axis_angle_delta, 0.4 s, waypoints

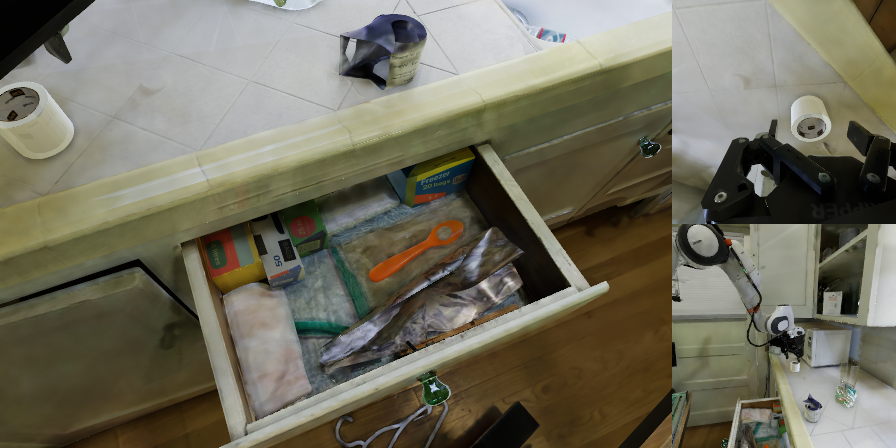R 645 148 88, 26 12 -96, -41 91 0, 85. Camera 259 98 369, 36 -27 -89, -61 -79 0

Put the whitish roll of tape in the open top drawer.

position: 3.0 1.8 -5.7; rotation: -0.56 0.81 0.17 1.1; gripper: 8.5
